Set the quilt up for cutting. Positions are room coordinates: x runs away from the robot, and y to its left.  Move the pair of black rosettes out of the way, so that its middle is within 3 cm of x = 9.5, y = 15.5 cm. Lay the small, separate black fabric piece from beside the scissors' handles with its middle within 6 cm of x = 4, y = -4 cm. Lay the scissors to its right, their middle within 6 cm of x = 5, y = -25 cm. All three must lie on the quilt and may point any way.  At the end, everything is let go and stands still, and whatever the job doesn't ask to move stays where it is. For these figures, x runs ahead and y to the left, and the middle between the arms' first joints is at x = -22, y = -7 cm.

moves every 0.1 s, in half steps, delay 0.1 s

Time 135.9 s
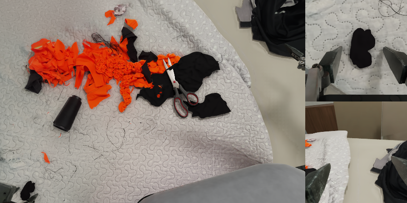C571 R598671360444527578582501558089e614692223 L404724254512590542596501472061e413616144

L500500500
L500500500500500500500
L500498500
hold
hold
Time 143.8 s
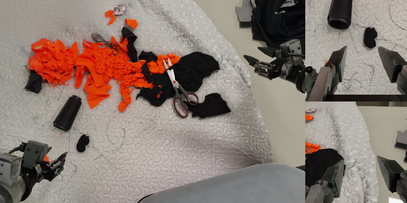C571 R569683353455558569585503553052e647650222 L433698281515584553596500472047e399611157

R430532475481498486500e534416604
R428532473481498486500
R432528477483496486500
R430526479485496487500
R431526481483498486500e481388653
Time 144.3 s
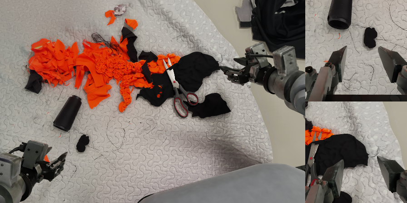C571 R551692347464574557586503551052e652628253 L433698281515584553596500472047e399611157

R434528480483498486500
R435532482483498486500
R437536482483498486500
R439532486485498487500e409408630
R441536484485498487500e398420619
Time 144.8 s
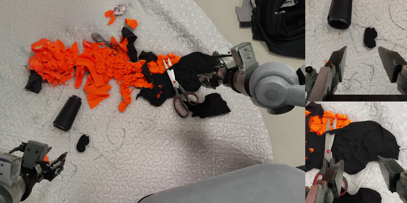C571 R537699343471584546587503550052e642607283 L433698281515584553596500472047e399611157

R449536489485498485500
R453532489487500487500
R462522494491500491500
R470520495494500495500
R476518498496500498500
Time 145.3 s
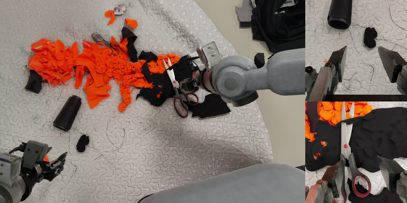C571 R525707340479591535587500550052e621595305 L433698281515584553596500472047e399611157

R480518494496500498500
R484514496496500498500
R486512497
R486510497496500498500
R488510497
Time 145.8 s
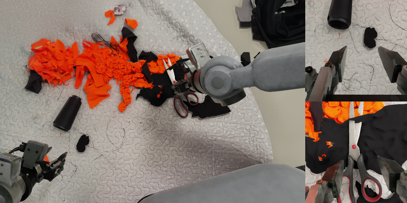C571 R521710338481593532587501549052e614595310 L433698281515584553596500472047e399611157

R488508499
R490508497498500498500
R494506497
hold
hold
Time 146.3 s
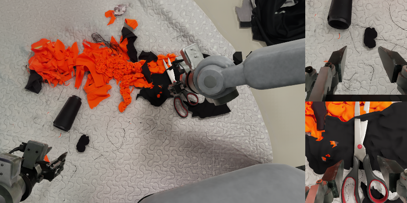C571 R519711338482593531587500550052e611595312 L433698281515584553596500472047e399611157

hold
R500506500
R500512500
R500516500
R500516498
R500516498
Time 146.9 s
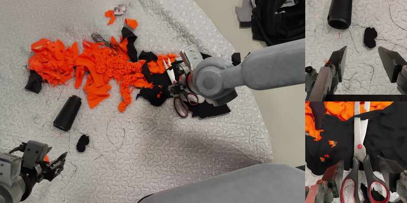C571 R519713338482593531587500550052e610596313 L433698281515584553596500472047e399611157

R500516498
R500516500
R500518500
R500516500
R500514498
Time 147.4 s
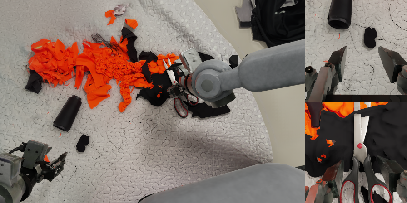C571 R519717338482593531587500550052e609598314 L433698281515584553596500472047e399611157

R500512498
R500512498
R500512500
R500512500
R500500500
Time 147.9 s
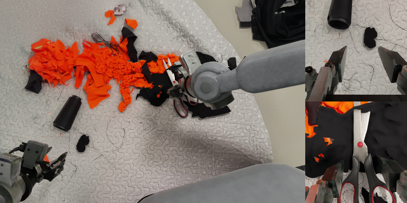C571 R518719338482593532587500550052e608599315 L433698281515584553596500472047e399611157

R500500500
hold
hold
hold
hold
R500500500500500500460
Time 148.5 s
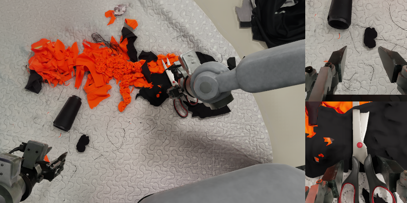C571 R518719338482593531587500550052e608599315 L433698281515584553596500472047e399611157

R500500500500500500460
R502502500500500500460
R504502500500500500469
R504502500500500500469
R502502500500500500469
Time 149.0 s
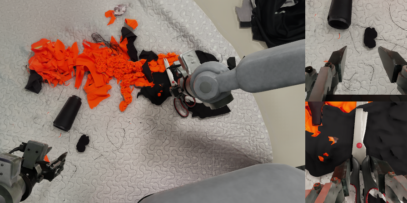C571 R518719338481593531587501550033e608598314 L433698281515584553596500472047e399611157

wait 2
R502490498
R502478498
R500452500
R494430503
R489446507
R489474507
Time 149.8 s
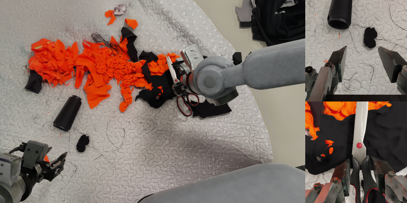C571 R519710338482593531587500550033e611595312 L433698281515584553596500472047e399611157

R494492501
R496494502
R496494502
R498496502
hold
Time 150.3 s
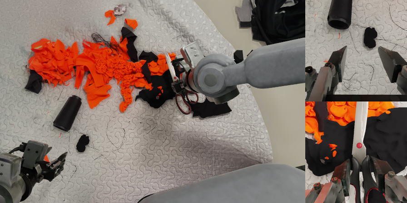C571 R519710338482593531587500550033e612594311 L433698281515584553596500472047e399611157

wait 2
R509498489500488500490
R518494478500476500490
R531494469500470500490
R533494465500468500490
R536496463500466500490
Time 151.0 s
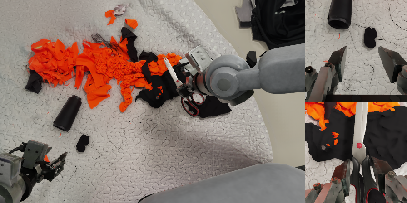C571 R523708333475593527574500567033e620594304 L433698281515584553596500472047e399611157

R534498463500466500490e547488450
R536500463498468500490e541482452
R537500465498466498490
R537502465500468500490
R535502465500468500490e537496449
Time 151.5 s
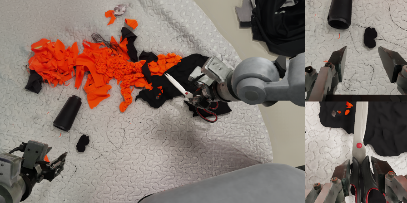C571 R530708324468593519548499588033e632594292 L433698281515584553596500472047e399611157

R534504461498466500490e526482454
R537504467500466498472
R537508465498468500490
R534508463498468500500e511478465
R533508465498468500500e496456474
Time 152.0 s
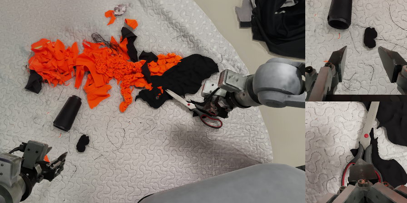C571 R537709314463593507518500598000e639593282 L433698281515584553596500472047e399611157

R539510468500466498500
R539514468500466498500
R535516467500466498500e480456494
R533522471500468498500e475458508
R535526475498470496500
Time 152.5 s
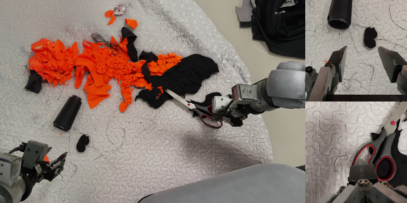C571 R545712306463593496486498599000e638585278 L433698281515584553596500472047e399611157

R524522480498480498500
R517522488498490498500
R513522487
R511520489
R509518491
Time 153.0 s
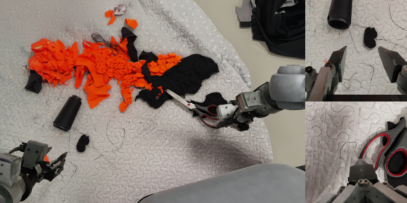C571 R548716303465593492476499597000e636583280 L433698281515584553596500472047e399611157

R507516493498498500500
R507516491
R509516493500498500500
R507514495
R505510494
